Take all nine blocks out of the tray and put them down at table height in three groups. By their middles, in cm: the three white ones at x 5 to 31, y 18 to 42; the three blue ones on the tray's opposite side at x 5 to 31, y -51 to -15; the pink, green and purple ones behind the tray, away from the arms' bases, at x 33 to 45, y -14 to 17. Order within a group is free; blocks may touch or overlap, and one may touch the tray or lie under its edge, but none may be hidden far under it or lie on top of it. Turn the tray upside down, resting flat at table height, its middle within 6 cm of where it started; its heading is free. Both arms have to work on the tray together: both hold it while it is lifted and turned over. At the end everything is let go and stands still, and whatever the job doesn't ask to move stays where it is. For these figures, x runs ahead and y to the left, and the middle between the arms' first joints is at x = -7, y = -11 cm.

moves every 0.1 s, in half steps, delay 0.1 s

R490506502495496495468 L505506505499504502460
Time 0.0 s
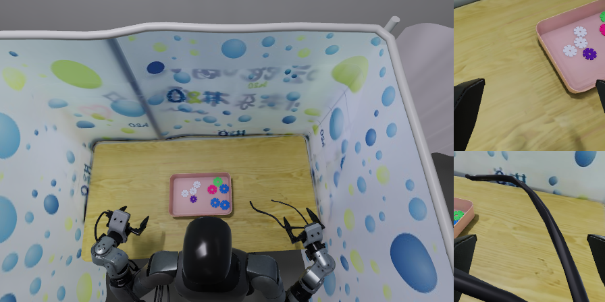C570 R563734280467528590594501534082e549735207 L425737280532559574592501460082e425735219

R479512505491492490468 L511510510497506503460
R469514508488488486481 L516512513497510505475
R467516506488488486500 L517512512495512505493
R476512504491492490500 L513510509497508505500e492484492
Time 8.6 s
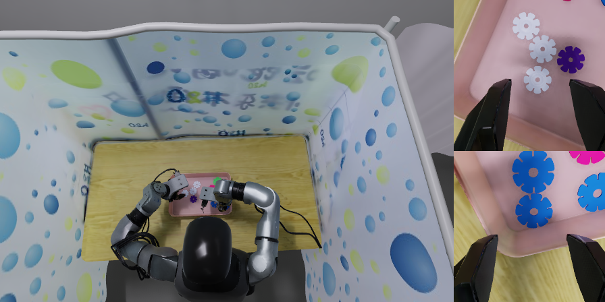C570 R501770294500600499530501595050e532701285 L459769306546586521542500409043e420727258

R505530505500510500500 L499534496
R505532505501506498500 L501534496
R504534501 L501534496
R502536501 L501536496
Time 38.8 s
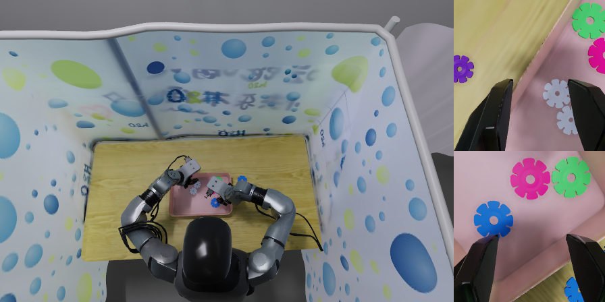C570 R499770303473594523558497581050e547711280 L471770321548583529554498416040e427720272

R480496484500504508500e502526491 L500504492502508500500
R482498486500504508500e500528492 L500502492500506502500
R484496487501502506500 L498504492500506502500
R485492491501502506500 L498504492
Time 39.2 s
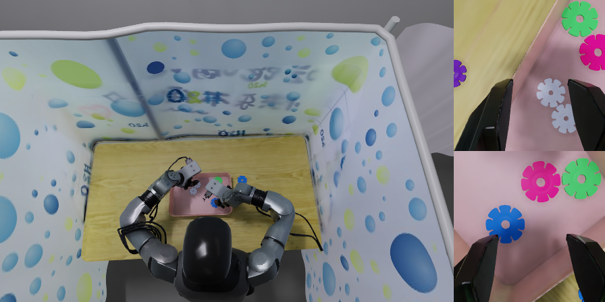C570 R497770301471593524561498579050e547714279 L472770320549583527550499413040e427720272

R485496489 L497504495500506500500
R485498489500502506500 L497504495
R484498487500502506500e498524492 L495506495500504502500
R484496487500502506500e498526492 L495506495500504502500
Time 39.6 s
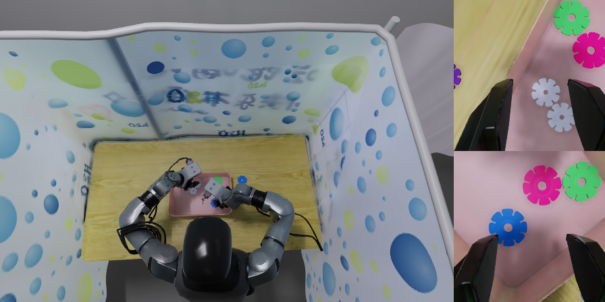C570 R495770301471592525562498578050e547716278 L473770319550583526547499412040e426720272

R485494489 L497504495
R488494493501502506500 L497504495500504500500
R487498489 L497504495
R487498489500502506500 L497504495500504502500
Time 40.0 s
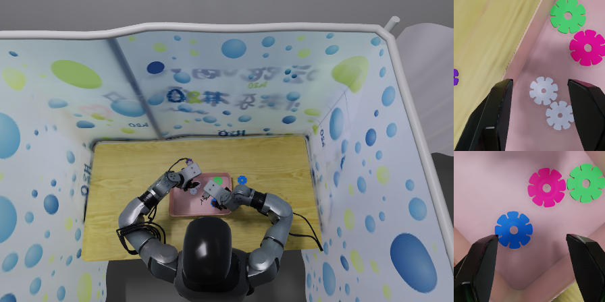C570 R494770300470592526564498577050e546718278 L473770318551582525545499411040e426720271

R485496489 L499504494500504502500
R484496487500502506500e496524491 L497506495500504502500
R486496487500502506500e496526491 L497504495502504500500
R489496490 L495504497
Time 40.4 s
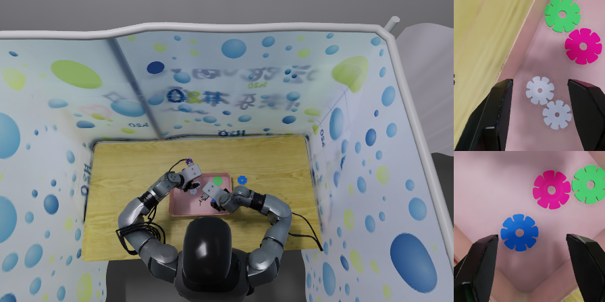C570 R493770298469591527565499576050e546720277 L473770317552582524542499409040e425720271

R493494496 L496504499
R492496494 L496504501
R494498493 L496504499
R494498491 L496504499
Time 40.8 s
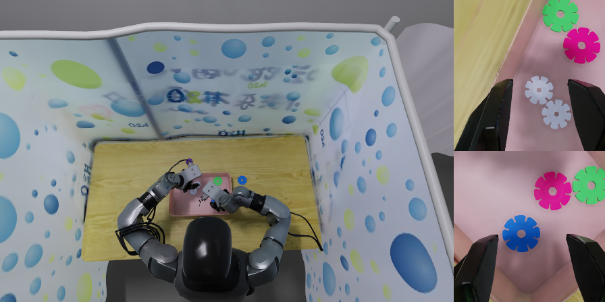C570 R493770299469591528565499576050e546722276 L473770317552582523542499409040e425720271

R494498493 L496502501
R497498497
hold
hold
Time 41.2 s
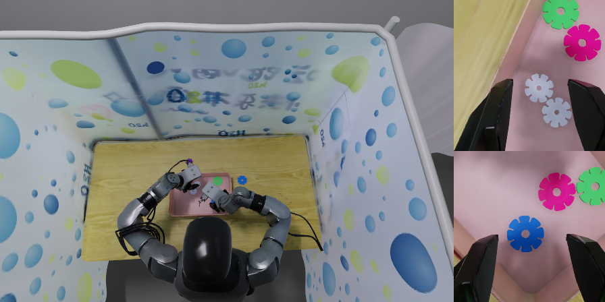C570 R492769298468591528565500576050e546722276 L473770317552582523542499409040e425720270

hold
R500512498 L500510498
R501524496 L499522496
R501532498 L499530496
R502534500 L501530496
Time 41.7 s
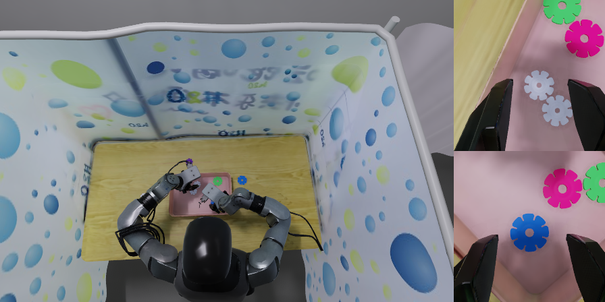C570 R492773297468591526565501576050e546724275 L472773316552582524542499409040e425721270

R502534500 L500532494
R504534501e497524486 L501532496
R505536503e495524487 L503532497
R503534505 L503532497
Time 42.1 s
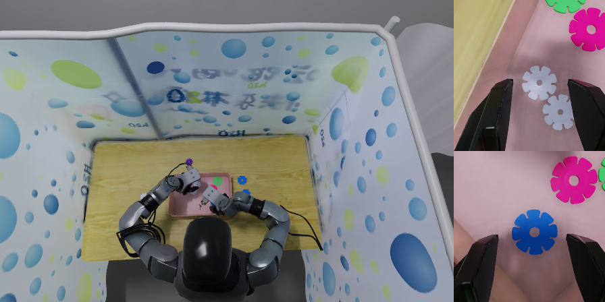C570 R492779295467591526565502576050e546727273 L472778316552582524542499409040e426724269

R504524509 L501526498
R501522506 L501524498
R503522503 L503522497
R506522499 L502522493
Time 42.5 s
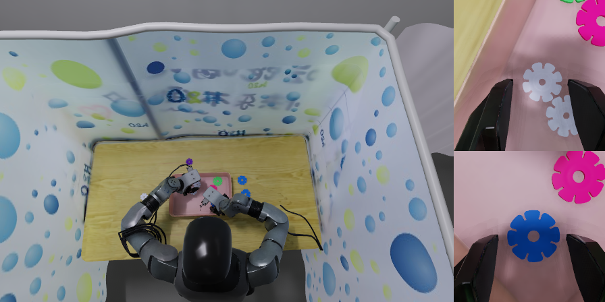C570 R492782296467591527565501576050e545729272 L472782316552582524543500409040e426726269

R509520494 L500520490
R509514494 L500512492
R510514491 L498512490
R510514491497498495483 L498512490497500503483
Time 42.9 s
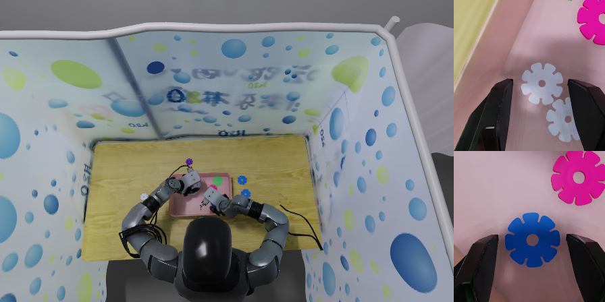C570 R492783297466590529565501576050e545730271 L472783316553581525542500409040e427727268

R510514491497498495483 L498512490497500503483
R510514491497498495490 L496512491497500503491
R510514491497498495493 L496512491497500503494
R510512491497498495493 L496512493497500503494
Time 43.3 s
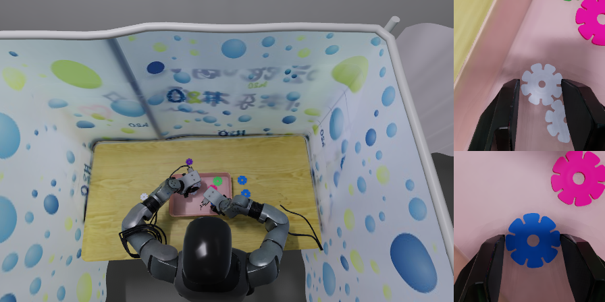C570 R492783297466589529565500576040e545730271 L472783316553581525542500409030e427727268

R508512492497500497493 L496510493497500503494
R505502495 L501500496497500503504
R500492500 L506490499
R499488502 L506486500
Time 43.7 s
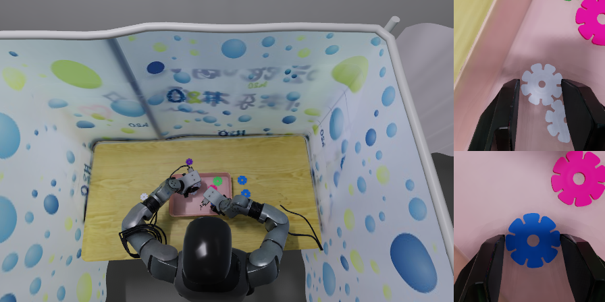C570 R492783297467590528565500576040e545729272 L472783316552582524542500409030e427726269

R499478502 L508476500
R498468507 L509464502
R495462505 L509456502
R495460503 L509454504
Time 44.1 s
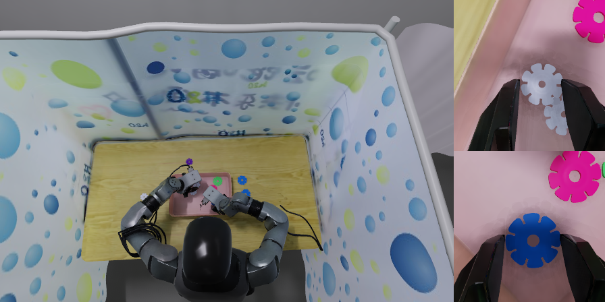C570 R492779297468591527565500576040e545728273 L471779315550583523542500409030e426724269

R496460501 L509456504
R497460503 L509456504
R495458503 L509456504
R497462503e495496505 L509458502
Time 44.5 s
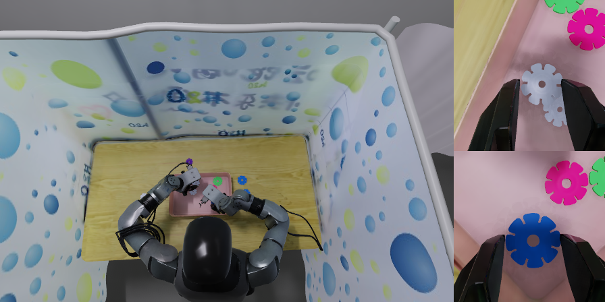C570 R492773297468591527565500576040e545726274 L472773316550583524542501409030e425722269

R496476501e494500501 L509470502
R497486503 L509482502e502504500
R497492503 L509486502e504508499
R497494503 L507488504
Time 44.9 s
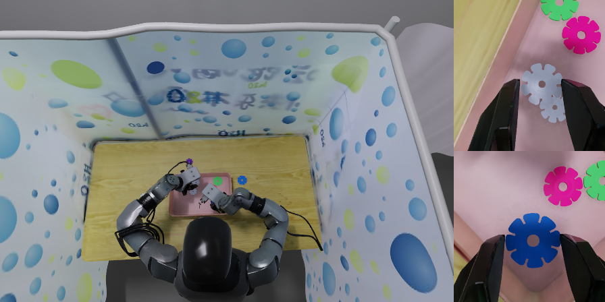C570 R492771297468591526565501576040e545726274 L472771315551583523542499409030e425721269

R497494505 L508488506
R497494505 L509490504
R497496503 L507490504
R499496502 L505492503
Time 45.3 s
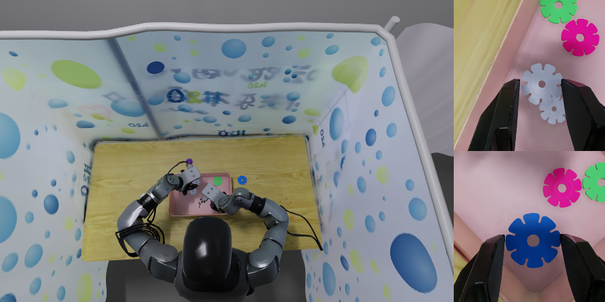C570 R492771297468591527565500576040e545726274 L472770315551583523542499409030e425721269

L503496503
hold
hold
hold
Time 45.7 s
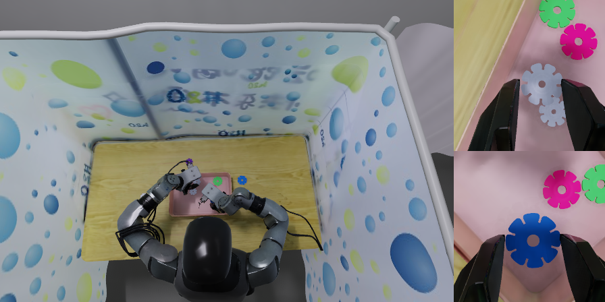C570 R492770297468591527565500576040e545726274 L473770316552582523542499409030e425721269

hold
R508500500500500500461 L488500501500496500490
R518500500 L476500502500494500490
R522502499 L466502502498492500490
R524504496 L466502502498490500490
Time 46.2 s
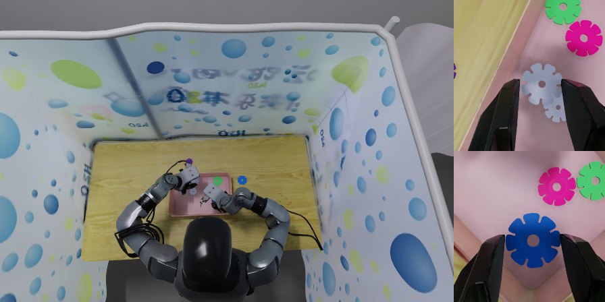C570 R494770297468591527565501576040e547725274 L470770316551582525544500410030e424721268

R524504496 L466502502498490500490
R524502498 L464502503498490500490
R524502498 L464502503498490499490
R522502499 L467502500498490499490
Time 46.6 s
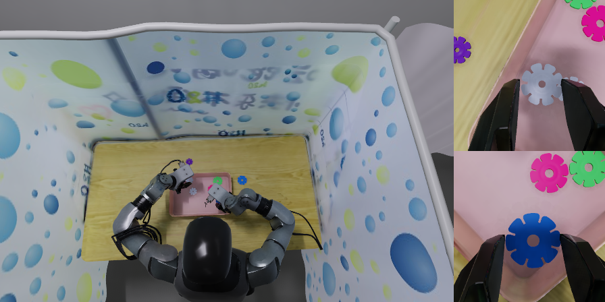C570 R499770297467591527565501576040e550725272 L464770317549583528549501413030e422720266

R522504497 L467502500500490498490
R524504496 L467502502500490498490
R526504498 L466502502498490499490
R526502498 L466500502498490499490
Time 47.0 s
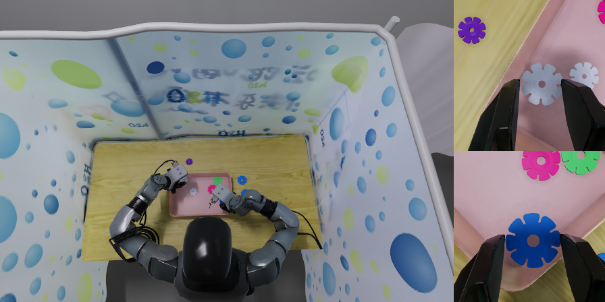C570 R503770296467591527565501576040e554724270 L458770318548582531553501415030e420719264

R526502498 L463502501498490499490
R526502498 L463502501498490499490
R526504498 L463502501498490499490
R524504498e518484491 L465502500498490499490
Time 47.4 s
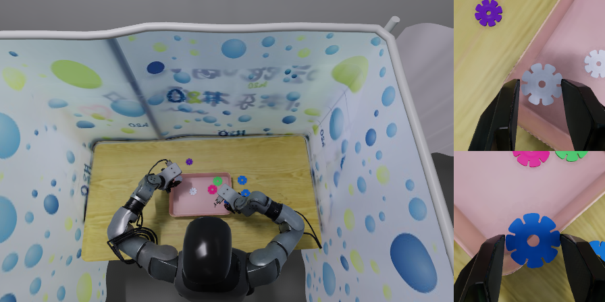C570 R507770296467591527565501576040e557722268 L452770319546583533557501418030e419718263

R525504500e518482491 L465502500498490499490
R524506498 L465502500500490498490
R522506497 L461502501500488500490
R524506496 L461502501498488500490
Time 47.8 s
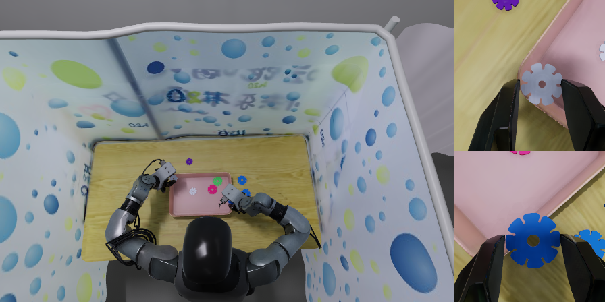C570 R511770296467591527565501576040e561720266 L447770319544582535561501421030e418717261

R524504498 L463500501498488499490
R527502500 L461502501498488499490e496506491
R527502500 L461502501500488498490e497506488
R524504498 L462500503500490500490
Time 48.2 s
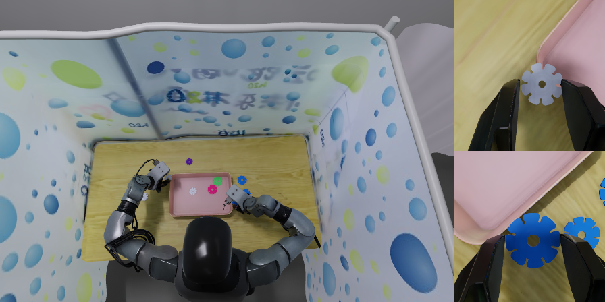C570 R516770295467591527565501576040e564718263 L441771320543582537566499425030e417717260

R522506499 L464504503500492502490
R523510500 L459508502499490502490
R525512500 L459512500499490502490
R525514500 L459514500499490502490
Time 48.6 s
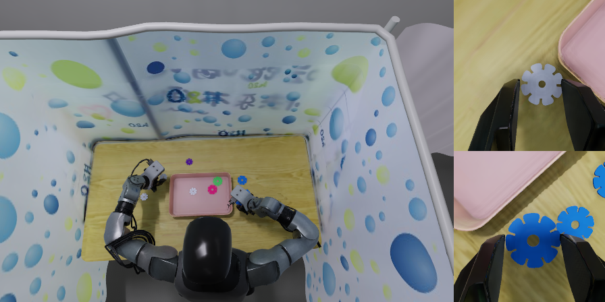C570 R519771296467590527565501576040e566717261 L436771321541582540570499428030e417718260

R526516498 L461516500499490502490
R524514498 L463514501498490500490
R524516498 L463516499498490500490
R524518498 L463516499498490500490
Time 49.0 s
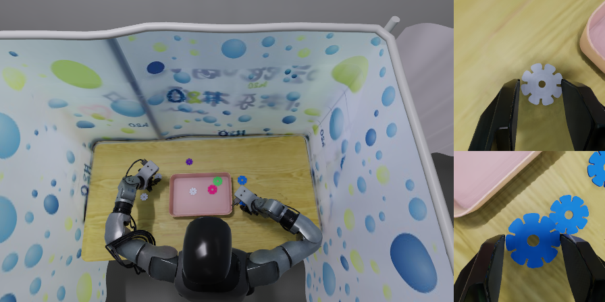C570 R522773295467590527565501576040e568716258 L430773322539582542574499432030e418719260

R526522498 L463516499498492500490
R529522499 L463518499498490500490
R529522499 L461516500499490502490
R529520499 L463516499499490502490
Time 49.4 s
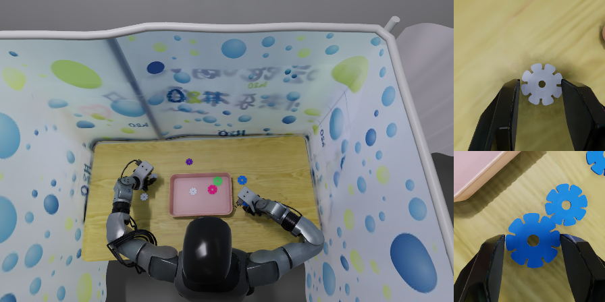C570 R525775295466590527564501576040e569715256 L425775323537582544577499436030e419721261

R529522499 L461516500499492502490
R527520500 L464516497499492502490
R524522498 L466518496497492503490
R522522499 L472520495497494503490
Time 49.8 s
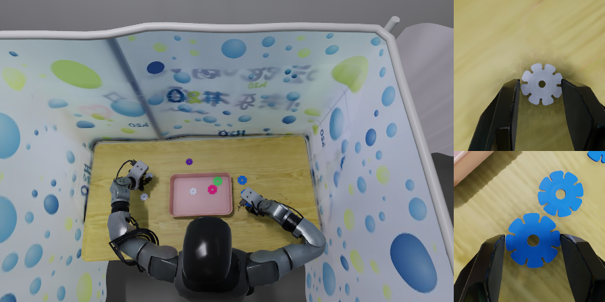C570 R528778295466590527565501576040e569715255 L420777324535581546580500440030e420722262

R522522497 L474522494497494503490
R520522497 L473522492497494503490
R516518496 L480518493
R514514497 L485514491
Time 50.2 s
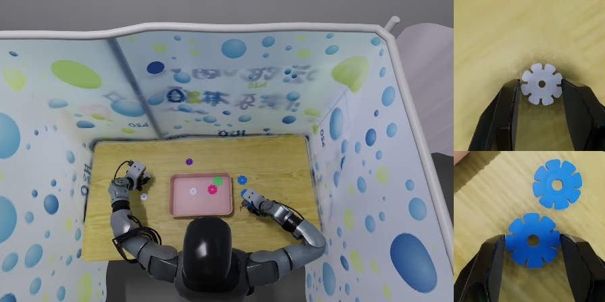C570 R530780295466590528565501576040e570716254 L417780324534581547582500442030e422724264

R511516495499500496504 L489514490497500503504
R509518494 L494516491
R509518494 L494516491
R511518495497502497490 L494516491
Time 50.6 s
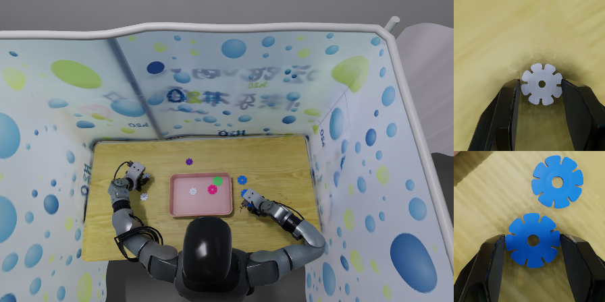C570 R530782295466590528564501577040e569716254 L416781324534581547582500442030e423725265

R511514495497502497514 L494512493497500503514
R511510495497502497511 L494508493497500503511
R511508495497500497506 L492506492497500503506
R511508495 L494506491
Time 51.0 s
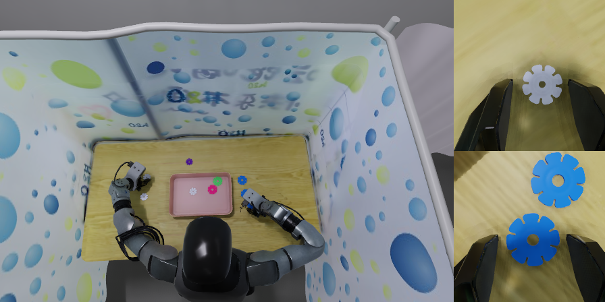C570 R530783295466590528565501576050e569717254 L416782324534581548582500443040e424725266

R511508495 L494506491
R507506496 L494506491
R505492497 L494492493
R504478499 L495480495
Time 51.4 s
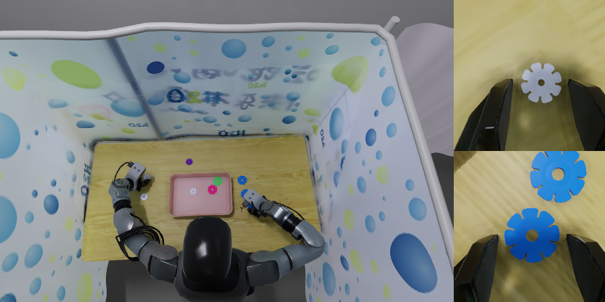C570 R532783295468591527565500576050e569716254 L416782323533582546581500442040e423724265

R498468499 L499470496
R492466500 L504470501
R494480500 L503480503
R496490501 L503490503
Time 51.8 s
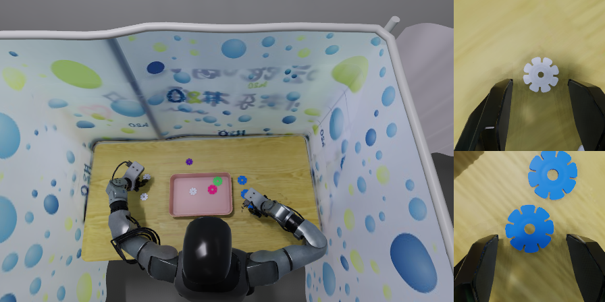C570 R532779294468591526564500576050e570714254 L416778323532583545581500441040e421722263

R498496500 L499494502
R496496501 L499494504
R496496501 L497494503
R498496500 L499496502
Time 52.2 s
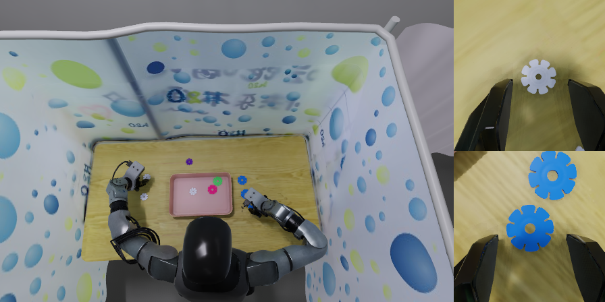C570 R532779294468591526565500576050e570714254 L415778323532583545581500442040e420722263

R498496500 L500496502
hold
hold
hold
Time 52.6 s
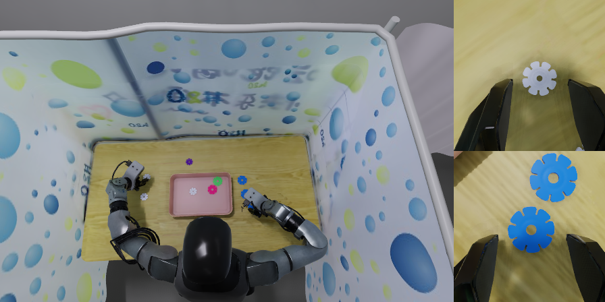C570 R531778294468591526565501576050e570714254 L416777323533583546582500442040e420722263

hold
L510496498500502500512
L522492497498504500512
L532490496500504500506
L536490497500504500500
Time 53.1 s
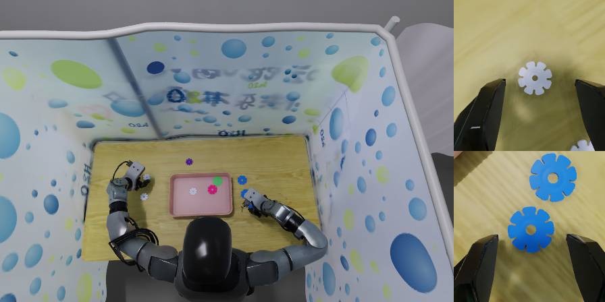C570 R531778294468591527565501576050e570714254 L418777322533583545581500441052e419721261

L538490497500506500500
L539488499
L536490497500504500500
L528490497
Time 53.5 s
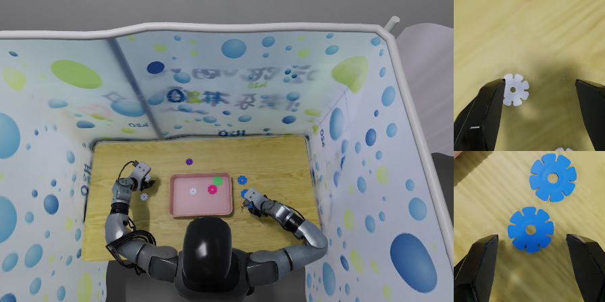C570 R531778294468591527565501576050e570714254 L424775321533584544579500439052e417719259

L528490497500504498500
L530490497500504500500
L532488496500506500500
L534488496
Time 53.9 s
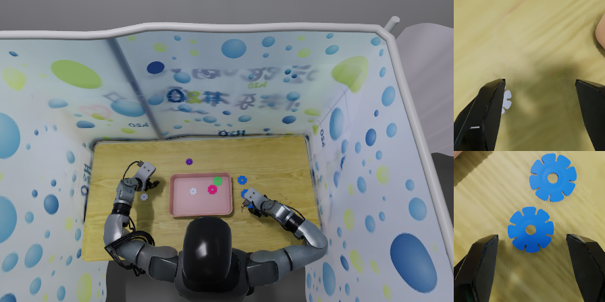C570 R531778294468591527565501576050e570714254 L429774320534584543578500437052e417718258

L534488496500504500500
L534488498
L534488498500504500500
L527490500
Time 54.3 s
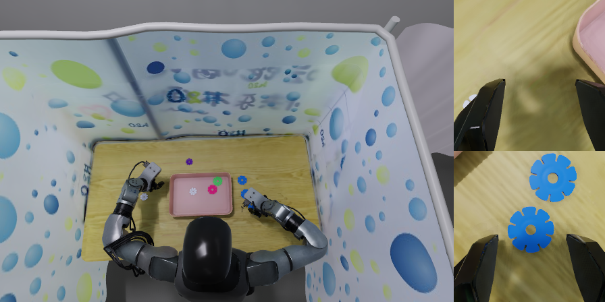C570 R531778294468591527565501576050e570714254 L435772319535584541576500435052e416718258

L527490500500504500500
L529492499500504500500
L534492498502506500500
L538494497502506500500
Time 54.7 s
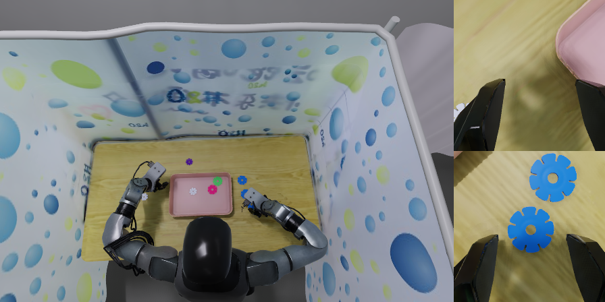C570 R531778294468591527565501576050e570714254 L439771318535585540575500434052e417717259

L541494498502506500500
L541496498
L541494498500506500500e508518508
L533494500
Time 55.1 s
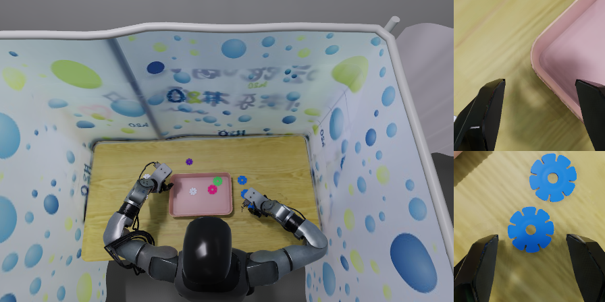C570 R531778294468591527565501576050e570714254 L445771317537585538573499432052e417718259

L529494501
L527496500502504501500
L535496500502506500500
L537496499502506500500
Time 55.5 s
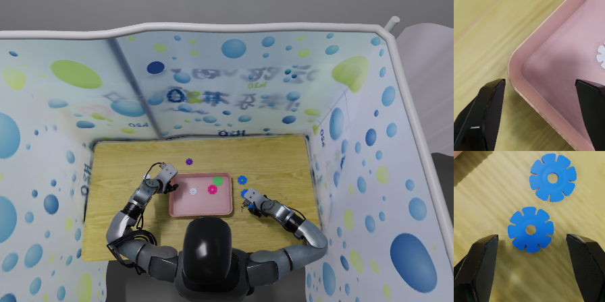C570 R531778294468591527565501576050e570714254 L450771317536585537571500430052e418721260

L539496499500506500500
L540496496500506500500
L540498494500506500500
L533500494
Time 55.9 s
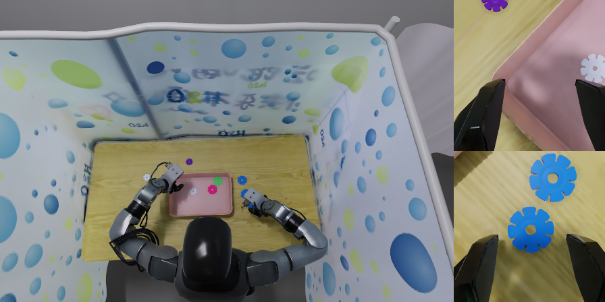C570 R531778294468591527565501576050e570714254 L456770316537585536570500428052e420722262

L534498496500506500500
L536498495500506500500
L540500494500508500500
L540500494500506500500
